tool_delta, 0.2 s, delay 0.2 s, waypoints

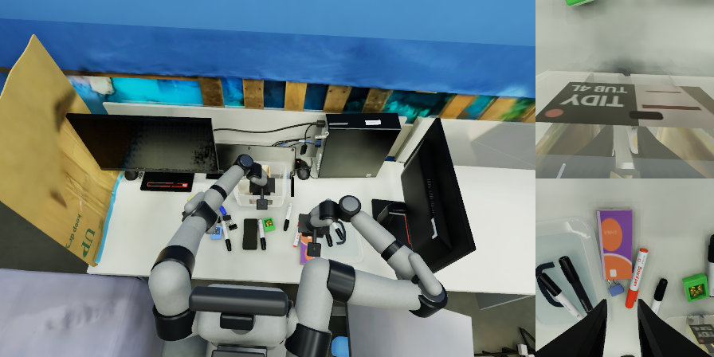R 168 1021 410, -1 100 0, -100 -1 9, 24. L -1 1145 634, 2 100 3, -100 2 0, 19. Camera 1202, 2 85 53, 100 -2 0

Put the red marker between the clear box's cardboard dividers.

R502501501500500500501 L491507450499499500499
